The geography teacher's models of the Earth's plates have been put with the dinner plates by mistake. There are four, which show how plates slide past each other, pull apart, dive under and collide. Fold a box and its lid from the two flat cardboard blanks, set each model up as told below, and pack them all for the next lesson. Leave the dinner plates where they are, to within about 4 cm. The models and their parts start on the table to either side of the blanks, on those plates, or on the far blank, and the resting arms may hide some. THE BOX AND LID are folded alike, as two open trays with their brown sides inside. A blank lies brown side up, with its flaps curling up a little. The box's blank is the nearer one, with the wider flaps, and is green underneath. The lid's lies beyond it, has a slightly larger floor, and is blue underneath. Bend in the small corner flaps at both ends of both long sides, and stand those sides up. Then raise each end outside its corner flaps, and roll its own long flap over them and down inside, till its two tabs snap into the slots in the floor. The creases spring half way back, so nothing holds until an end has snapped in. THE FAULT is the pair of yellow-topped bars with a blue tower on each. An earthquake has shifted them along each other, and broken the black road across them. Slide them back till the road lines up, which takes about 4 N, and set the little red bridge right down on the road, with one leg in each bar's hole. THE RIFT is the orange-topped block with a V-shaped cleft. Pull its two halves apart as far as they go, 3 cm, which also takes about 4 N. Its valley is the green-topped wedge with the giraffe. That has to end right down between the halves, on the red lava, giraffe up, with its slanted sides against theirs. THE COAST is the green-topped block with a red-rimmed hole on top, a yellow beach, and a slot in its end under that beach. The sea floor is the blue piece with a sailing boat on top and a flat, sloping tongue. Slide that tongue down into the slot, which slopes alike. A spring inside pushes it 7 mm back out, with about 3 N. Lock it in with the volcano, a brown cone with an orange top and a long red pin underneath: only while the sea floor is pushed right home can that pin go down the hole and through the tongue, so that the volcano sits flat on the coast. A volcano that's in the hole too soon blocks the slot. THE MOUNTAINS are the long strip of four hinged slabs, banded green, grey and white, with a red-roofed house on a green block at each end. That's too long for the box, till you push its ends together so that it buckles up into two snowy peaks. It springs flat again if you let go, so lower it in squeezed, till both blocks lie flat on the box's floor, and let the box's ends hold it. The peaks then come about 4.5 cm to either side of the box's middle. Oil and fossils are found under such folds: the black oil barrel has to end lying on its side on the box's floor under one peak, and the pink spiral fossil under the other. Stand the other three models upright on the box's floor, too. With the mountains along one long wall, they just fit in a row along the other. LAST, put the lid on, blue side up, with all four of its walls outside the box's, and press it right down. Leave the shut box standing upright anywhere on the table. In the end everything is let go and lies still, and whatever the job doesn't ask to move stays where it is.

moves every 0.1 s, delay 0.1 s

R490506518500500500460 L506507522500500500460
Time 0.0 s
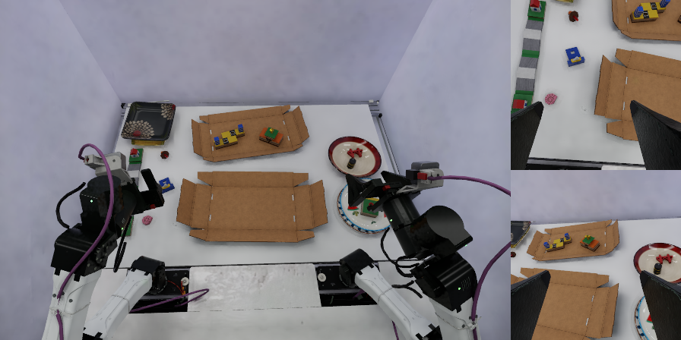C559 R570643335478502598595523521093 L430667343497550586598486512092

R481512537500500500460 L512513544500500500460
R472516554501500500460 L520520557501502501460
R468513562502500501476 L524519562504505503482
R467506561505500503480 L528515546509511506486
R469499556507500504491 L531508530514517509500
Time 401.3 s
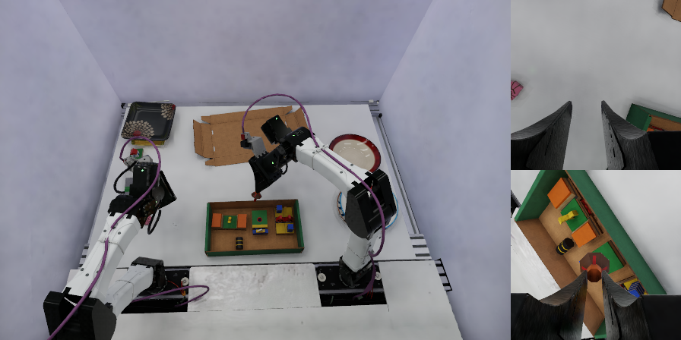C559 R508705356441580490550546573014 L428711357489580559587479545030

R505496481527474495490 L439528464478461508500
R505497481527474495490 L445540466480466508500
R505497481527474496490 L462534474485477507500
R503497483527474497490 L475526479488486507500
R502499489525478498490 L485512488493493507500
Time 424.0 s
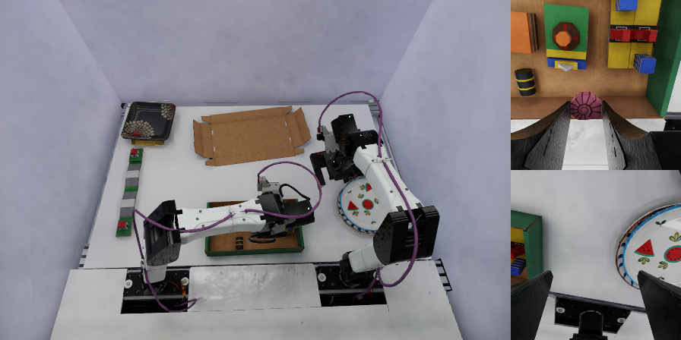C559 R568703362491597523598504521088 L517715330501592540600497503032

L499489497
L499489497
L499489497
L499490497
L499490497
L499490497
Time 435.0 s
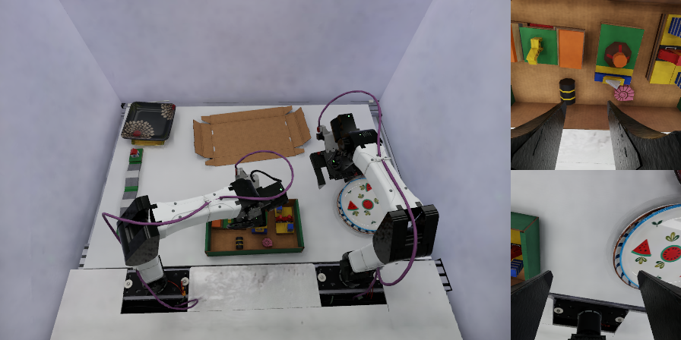C559 R568703362492597523598503521088 L497716337497595531600500508043

L463491508496503500500
L456492510496503500500
L466490509498503498500
L467489511499503497500
L467491510499504497500
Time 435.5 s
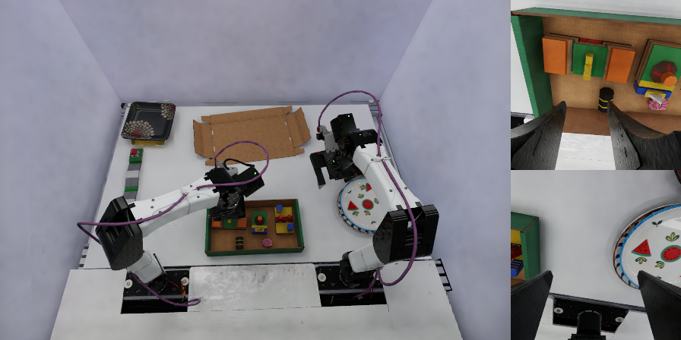C559 R568703362492597523598503521088 L482716342495596526600503509043

L462493512498504497500
L469493511499503497500
L470493512500504497500
L470494512500506497500
L464495514500505497500
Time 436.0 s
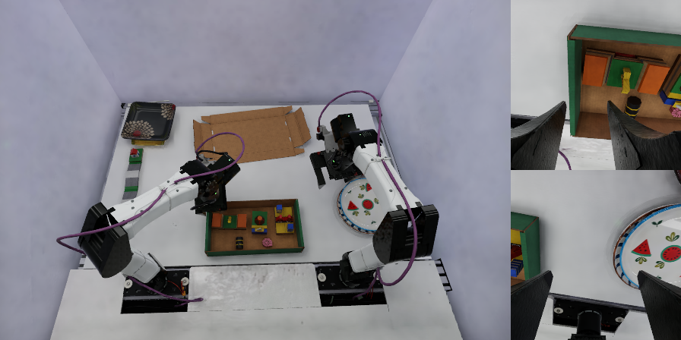C559 R568703362492597523598503521088 L470715346495597523599503510043

L470494512501504497500
L470493512502505497500
L470494513502506496500
L464495515502506496500
L470494514502504497500
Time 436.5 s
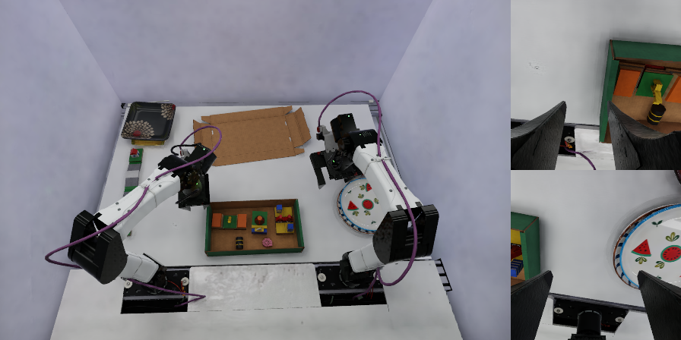C559 R568703362492597523598503521088 L454715351497598520599501511043

L471494514503506497500
L471494514504507497500
L465494517504506496500
L470494514504505497500
L472494515505506498500
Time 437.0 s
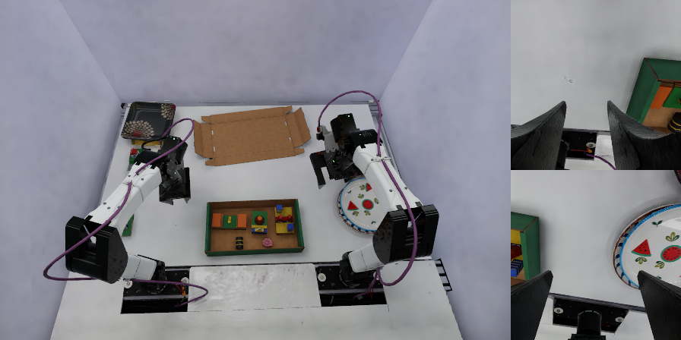C559 R568703362492597523598503521088 L439715356498598520599499513043

L471494516505507498500
L465494520506506497500
L470494518506504498500
L471494521506505498500
L471493524506507499500
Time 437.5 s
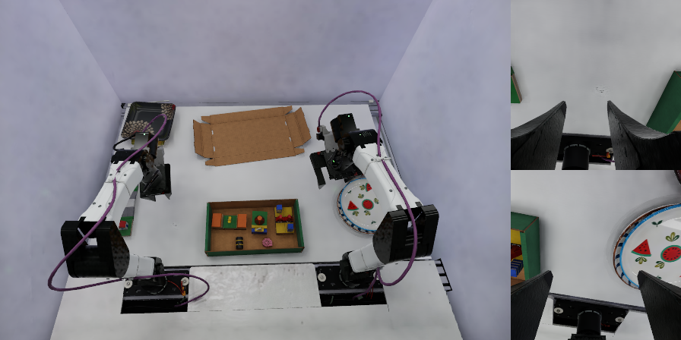C559 R568703362492597523598503521088 L426716359499598521599499512043

L465493528507507498500
L469491526507505499500
L469490526508505500500
L469490527508506500500
L463491530509506500500
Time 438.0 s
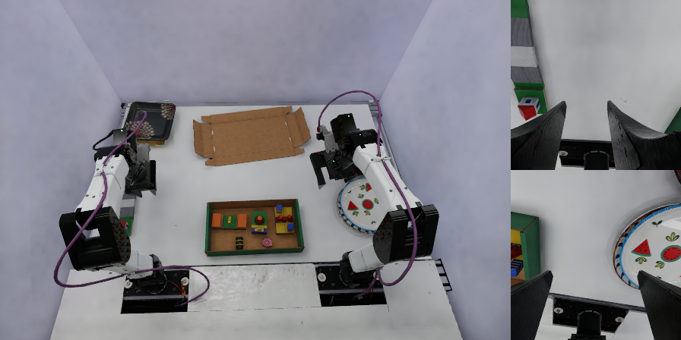C559 R568703362492597523598503521088 L414716364500598521599497510043

L468492526508504500500
L467493526508505501500
L468493526509505501500
L466493528509505501500
L469493525509504501500
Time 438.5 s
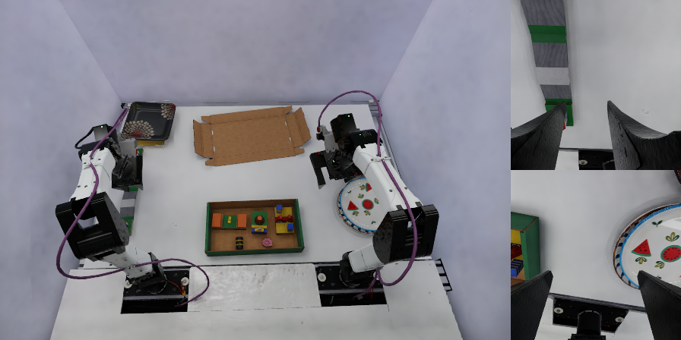C559 R568703362492597523598503521088 L400718369500597524599497510043

L476497523508504501500
L483501521508505501500
L486503520508504501500
L488502519508504501500
L489502517507503501500
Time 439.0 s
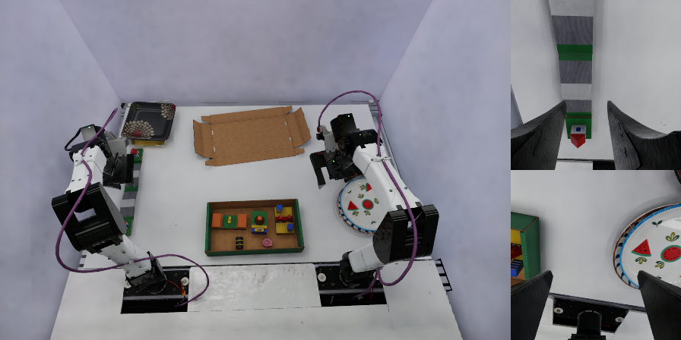C559 R568703362492597523598503521088 L393720373500596526600498509043

L490502515506503500500
L492503513506503500500
L492503513506502500500
L492502512506502500500
L494502511505502500500
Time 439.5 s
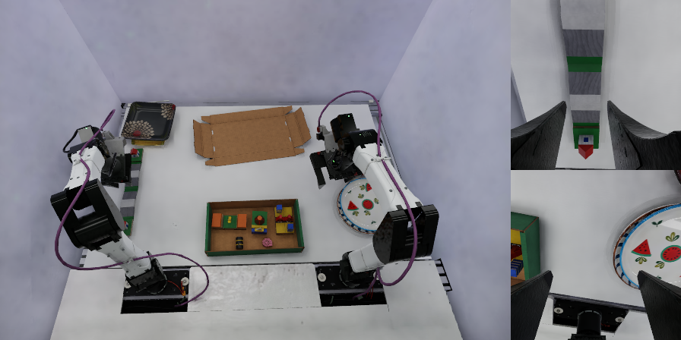C559 R568703362492597523598503521088 L390722375499596529600499508043

L497502509504502500500
L499500508504502499500
L500499507504502499500
L500499506503502499500
L500499506503502499500
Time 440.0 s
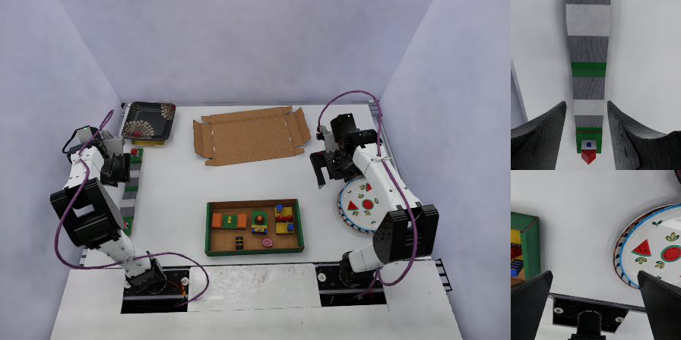C559 R568703362492597523598503521088 L389723376499596529600499508043

L500499506503502500500
L500498505503502499500
L500498506503502500500
L500498505503502500500
L500498506503502499500
L500498505503502499500
L500498506503502500500
L500498506503502500500
L500498506503502499500
L500498505503502499500
L500498506503502499500
L500498506503502499500
L500498506503502499500
L500498506503502499500
L500498506503502500500
L499498505503501500500
L499498505
L499498504
L499498503
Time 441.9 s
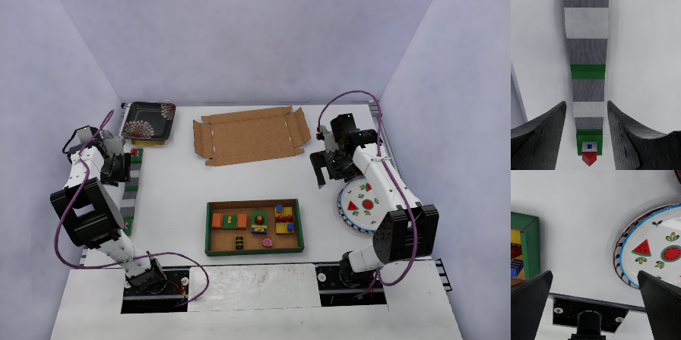C559 R568703362492597523598503521088 L389723376500595530600498507043

L500498503
L499502503502501500527
L499507503502501500528
L500511503502501500520
L500515502
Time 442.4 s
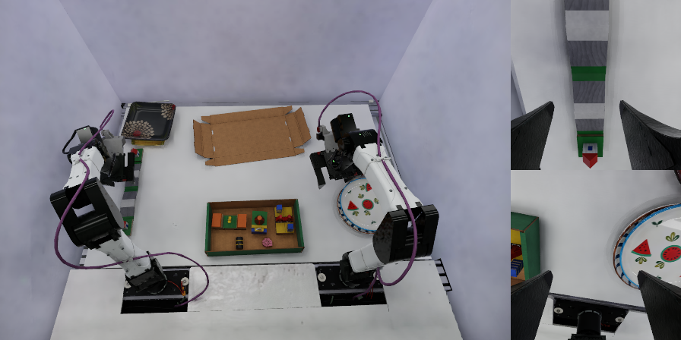C559 R568703362492597523598503521088 L389724377500595531600498506071

L500515503
L500515504
L499516505
L500517506
L500516507
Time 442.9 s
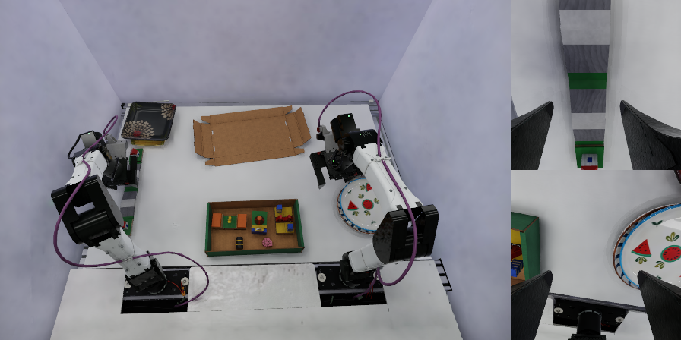C559 R568703362492597523598503521088 L389730376500595531600498506071

L500515507
L500510506
L500508505
L500508505
L500508504
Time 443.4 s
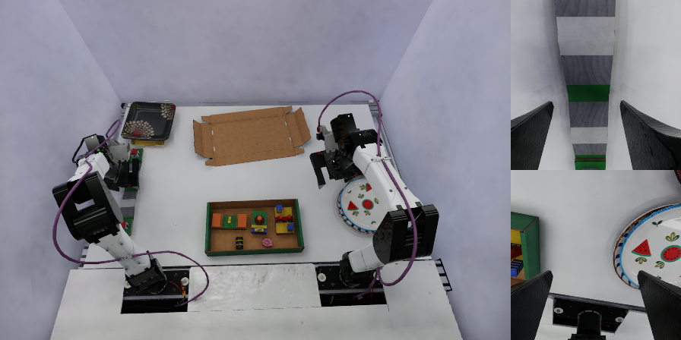C559 R568703362492597523598503521088 L388735378500595531600498506071

L501510504
L501510503
L501509504
L501506503
L501503503
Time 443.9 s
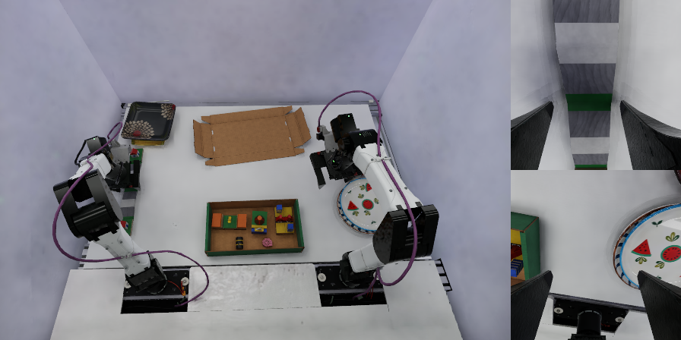C559 R568703362492597523598503521088 L388738378500595531600498506071

L501501502
L501501502
L501501501
L502501501
L502501501
L502501501
L502501501
L502501501
L502501501
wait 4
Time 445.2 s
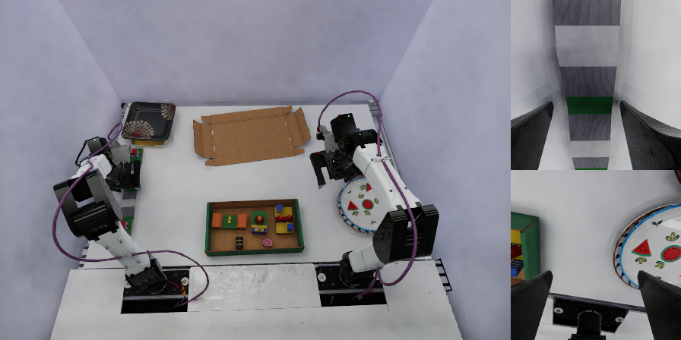C559 R568703362492597523598503521088 L388738378500595532600498506071

L501499501500500499460
L500499501500500500460
L500499501500500500460
L499499500500500500460
L499499500500500500460
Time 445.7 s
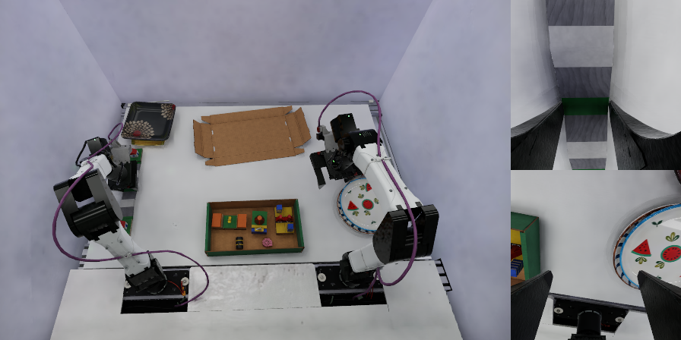C559 R568703362492597523598503521088 L388738378500595532600498506047

L499499500500500500460
hold
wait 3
R507500507499503500478 L500485500
R514501515499506500478 L500470500
R520501522498509500484 L500456500
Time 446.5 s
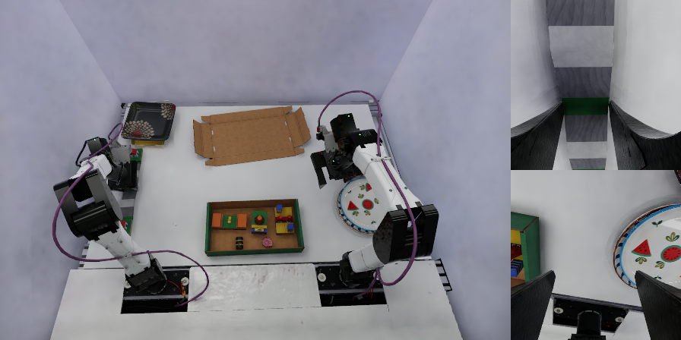C559 R569703363493597523598503520067 L389738378501595531600497506047

R525500526498511500500 L500444501
R525498526498511500500 L500436502
R524498524498510499500 L501432500503500502490
R523498521498509499500 L504431498502502502490
R522499519498509499500 L508432496502503501490
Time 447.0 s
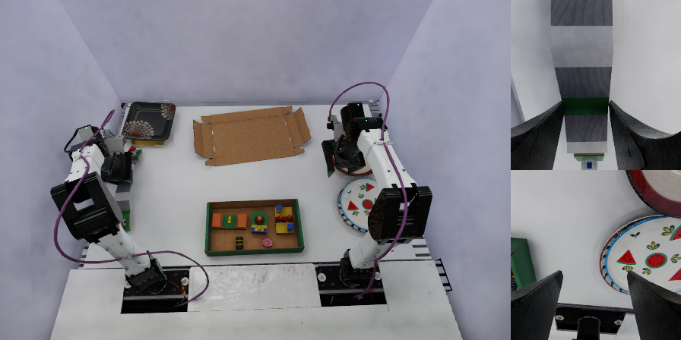C559 R577704374496598521600503508066 L388722380501595531600497506047

R519499514498508499500 L510442495501504501490
R513498508498506499500 L523451495501510501490
R509498502499504499500 L536458495501515501490
R506497499499503499500 L536465496502515501490
R506497498499503499500 L540468499503517501490
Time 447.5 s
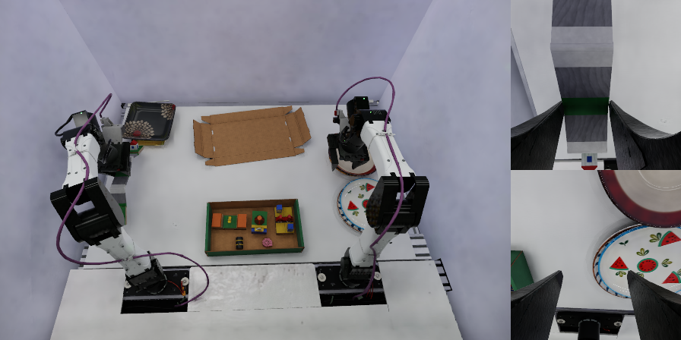C559 R580704378496598520600503503066 L395711379505596528600496496047

R506497498 L540470501505519501490
R506497499 L535473501505517502490
R505497500 L540475502505519501490
R505497500 L543477501505519501490
R506497500 L539479500505518501490
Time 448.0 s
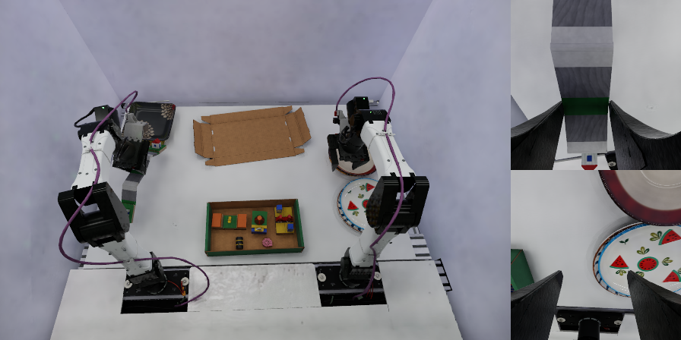C559 R580704377496598519600503503066 L410708380511596526597496475047

R506498500 L542480500505519501490
R506498500 L543481499504519500490
R506498500 L538482498504517501490
R506498500 L541483498504519500490
R506498500 L542482499504520500490
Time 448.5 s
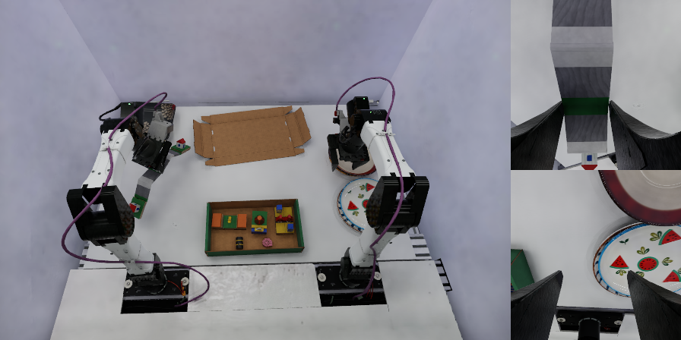C559 R580704377496598519600503503066 L426707381517596524588496454047

R505498500 L538482499504518500490
R504498500 L541482500504518500490
R502499500 L543482503504519499490
L540483504504517499490
L543486504503518499490
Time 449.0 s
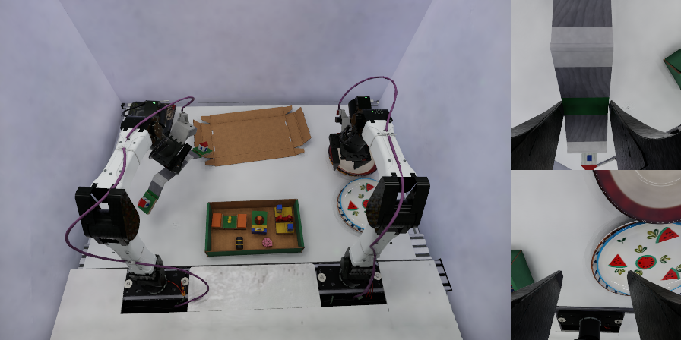C559 R581703377497598520600502501066 L442705380522595521575497434047

L544490504502519499490
L542492503501518500490
L544492504502519500490
L545491504502518499490
L544490504502518499490
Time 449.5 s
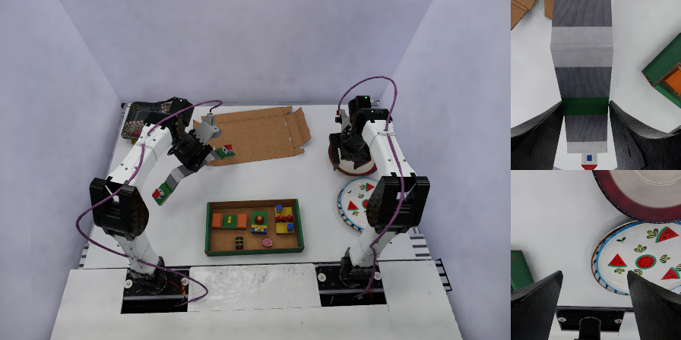C559 R581703377498598519600502501066 L459705381526595516559497419047

L546490504502519499490
L547490503501519499490
L546491502501519499490
L547491501501519499490
L546491500501519499490
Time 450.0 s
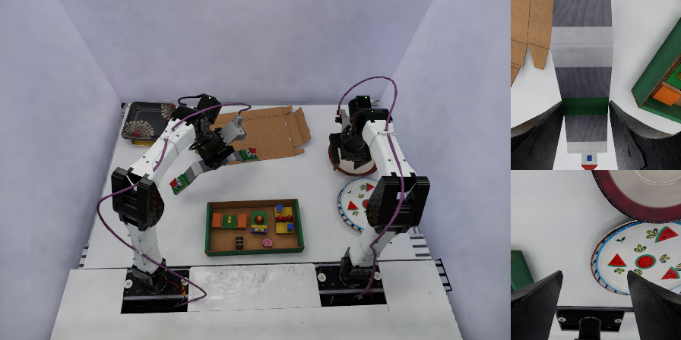C559 R581703377498598519600502501066 L477705383530595511539498408047

L545491500501519499490
L545493499500519499490
L545496498500519499490
L540497496500518500490
L535507493500516500490
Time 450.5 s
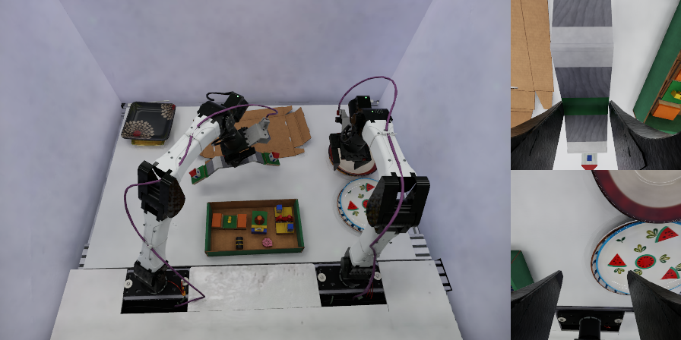C559 R581703377498598519600502501066 L495706385532595505518499402047

L530516490499515500490
L523516490499512500490
L518523494500509499490
L514530496501506498490
L510533498501504498490
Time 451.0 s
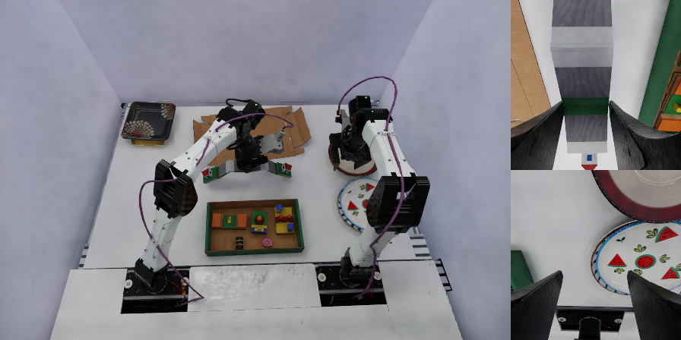C559 R581703377498598519600502501066 L502714382531595498506496400047

L509527500503503497490
L512518505506503495490
L512516505506503495490
L511506504505503495490
L510502504505502495490
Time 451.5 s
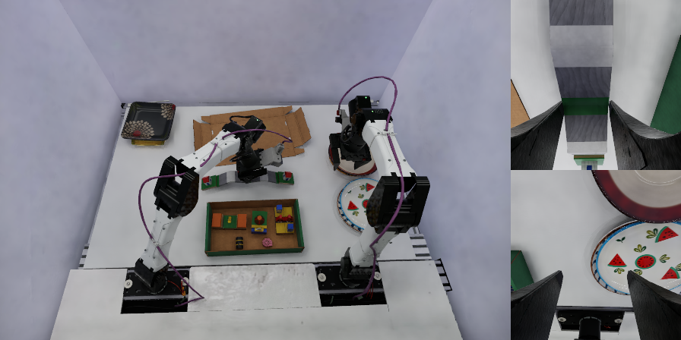C559 R581703377498598519600502501066 L502731381529596496505494400047

L510501503505502496490
L508504501504502497490
L508503500503502497490
L508499500503502497490
L507499500502502497490
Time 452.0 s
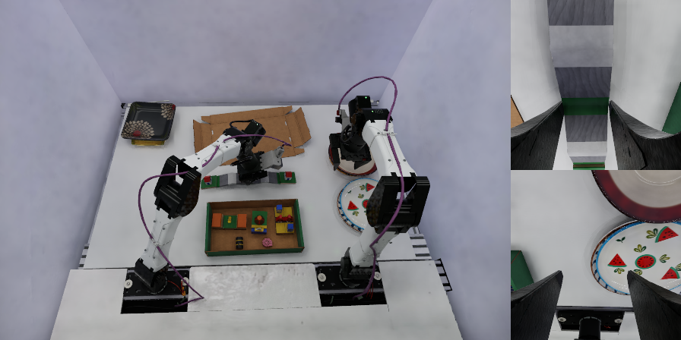C559 R581703377498598519600502501066 L502735382531595498505496400047

L507500500502502498490
L506500499502502498490
L506502499502502498490
L505505498
L505504498
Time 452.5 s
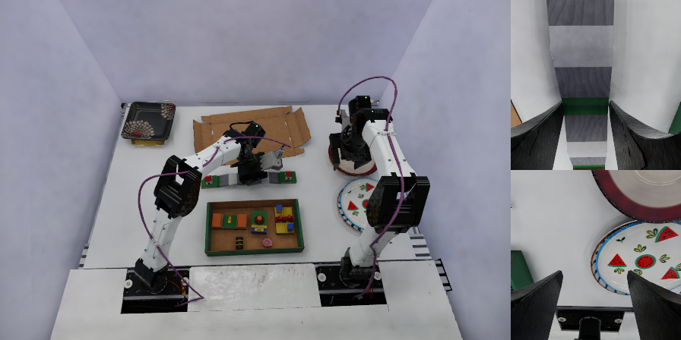C559 R581703377498598519600502501066 L503737383532595499505497400047

L505501498
L505499498
L505497498
L505497498
L505497498
L505497498
L505497498
L505497498
L505497498
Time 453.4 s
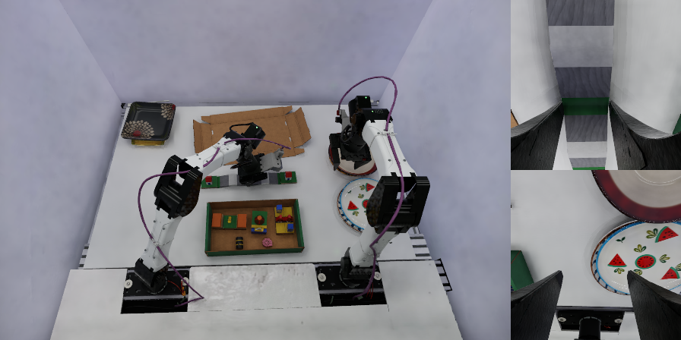C559 R581703377498598519600502501066 L503738383532595499504498400047

L504497498
L503497499
L502496499
L500497500
L500497500
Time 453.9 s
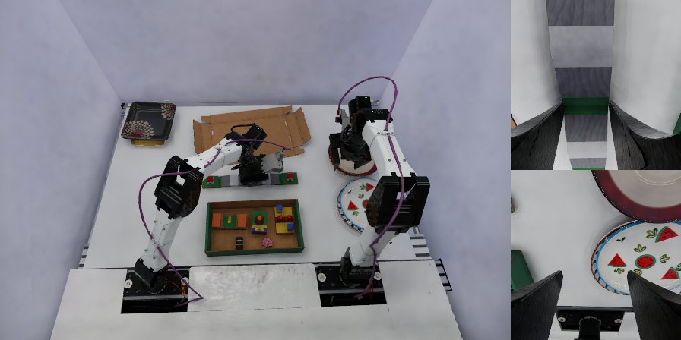C559 R581703377498598519600502501066 L504738382532595499503498400047

L500496500
L500496500
L500496500
L500496500
L500496500
L500496500
L500497500
L500497500
L500497500
L500496500
L500496500
L500497500500500500520
L500497500500500500520
L500497500500500500519
L500497501
L499497501
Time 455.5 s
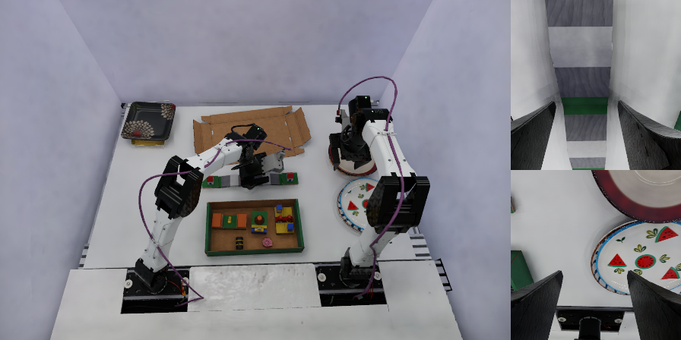C559 R581703377498598519600502501066 L504738382533595499502498400066

L499497501
L499497501
L499487501
L499478501
L496464501500498500500
L494453501500497500500
L487447498498490501500
L480443497497484502500
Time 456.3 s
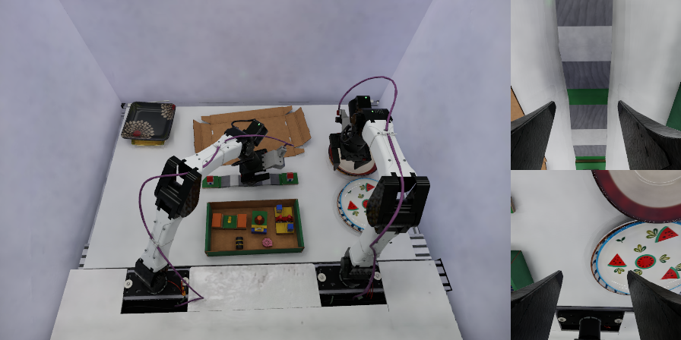C559 R581703377498598519600502501066 L505730382533594499503498400066

L472454497496474504500
L468466496495466506500
R478508503 L461481498494459508500
R455516506 L458489500493455509500
R436522509 L456494500494454509500
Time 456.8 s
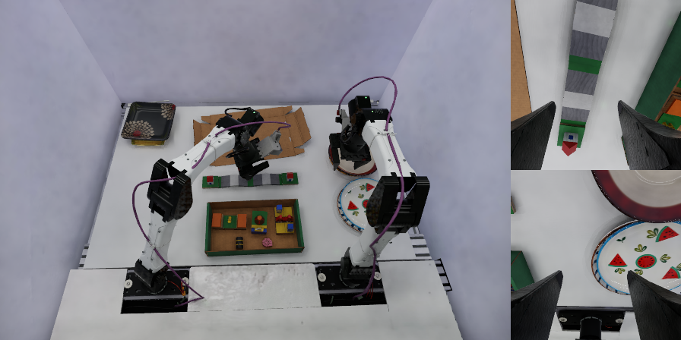C559 R578703378498598520600502500066 L499718382530595504534494406066

R425527510500500501500 L453496499494453508500
R426527509 L453497499495452508500
R430523510500505501500 L453495500497452507500
R435525512501505500500 L454495502499452507500
R437526515503505500500 L455496502500452506500
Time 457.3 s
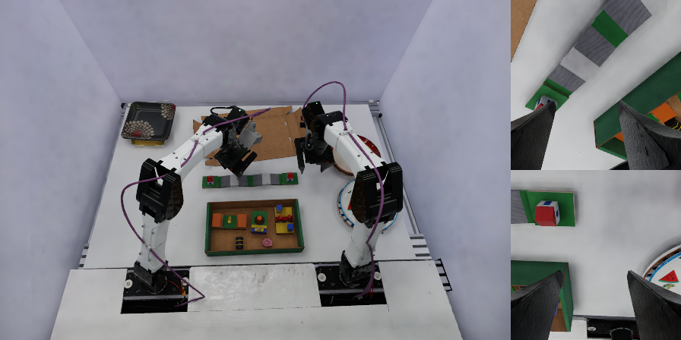C559 R549713380497599516600502504066 L485719382520598508576490436066

R459519512504505500500 L455497504501453506500
R479511509504504500500 L455499506502452505500
R494501507504504500500 L453502506503452505500
R499497507504503500500 L452504506504452506500
R500497505503502500500 L464502506505465505500
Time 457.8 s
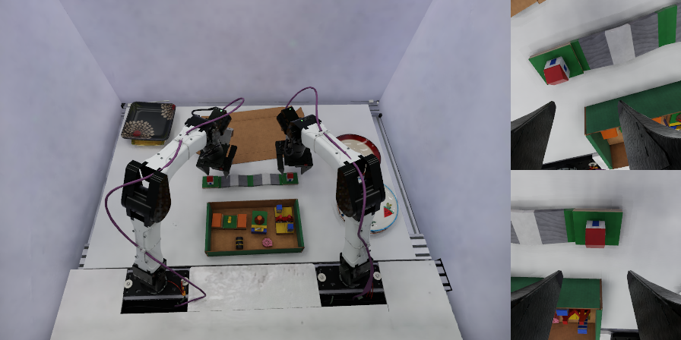C559 R539719381497599517600503502066 L470720382510599513598493482066

R500497504503501500500 L477499508505477505500
R500498504 L487497508505487504500
R500498504 L491498507504492504500
R500498504 L491498506504494504500
R501498503 L490498505504495504500
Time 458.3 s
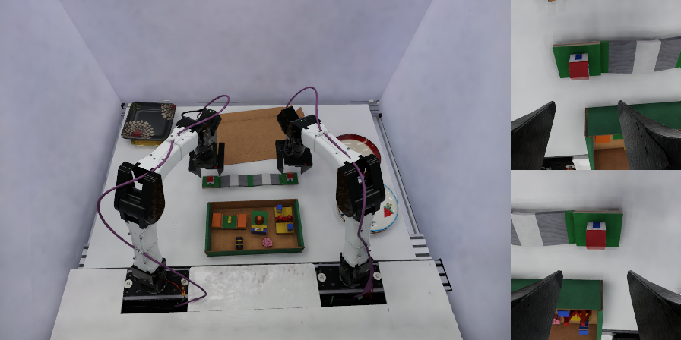C559 R539719382497598518600503502066 L466720383507599515600494499066

R501498503 L490498505503495504500
R501498503 L490498504503495504500
R501498503 L490498504503496504500
R501498503 L490498504503496504500
R501498503 L489498504503496504500
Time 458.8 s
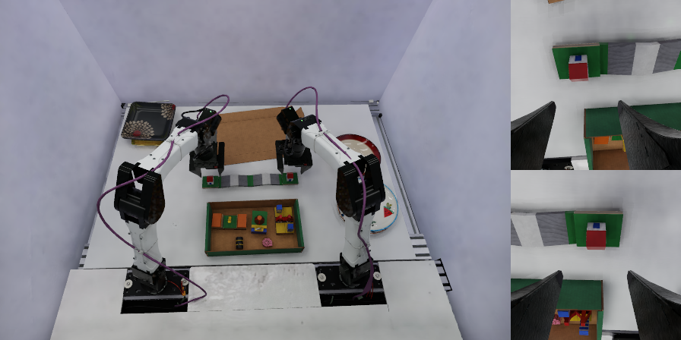C559 R539719382497598518600503502066 L466720384507598516600493499066

R501498502 L489498503503496504500
R501498501 L489498503503496504500
R501498500 L489497503503496504500
R501498499 L489497504503496504500
R500498499 L490497504503496504500
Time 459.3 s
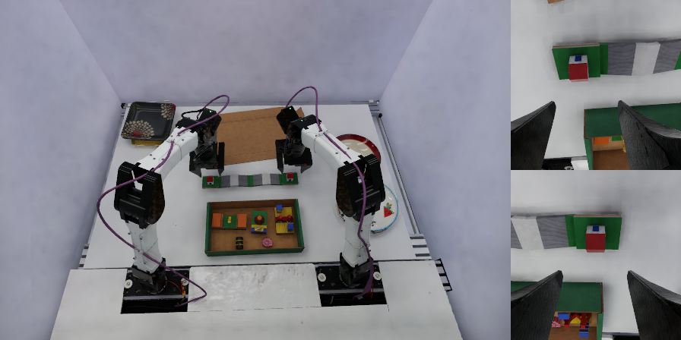C559 R539719383497598519600502501066 L466721383507598516600493499066

R500498499 L490497504503496504500
R500498499 L490497504503496504500
R500498499 L490497504503496504500
R500498499 L489497504503496504500
R500498499 L490497503502496504500
R500498499 L492497502502497503500
R500498499 L494499501501498502500
L495499501
